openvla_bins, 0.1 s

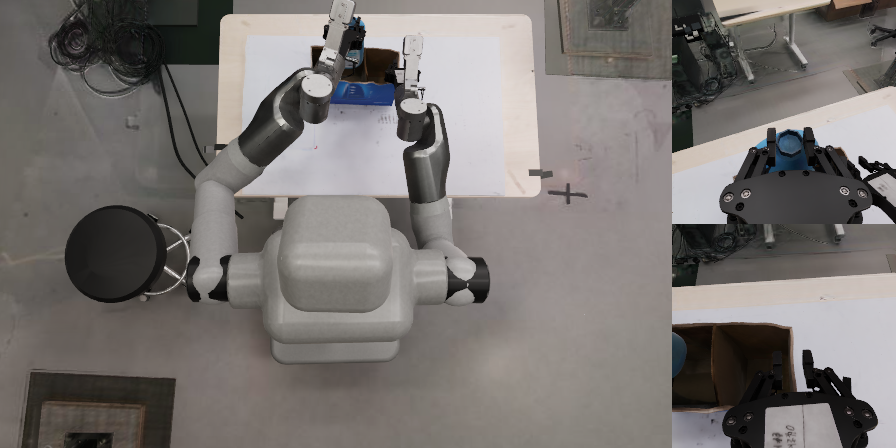R 168 -414 1192, 0 -74 68, 100 1 1, 20. L 31 -449 1015, 28 -83 49, 95 31 -3, 26. Camera 1323, 1 -13 -99

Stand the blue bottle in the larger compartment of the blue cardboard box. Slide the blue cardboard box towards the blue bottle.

128 128 126 128 128 128 75 127 128 128 129 127 128 58
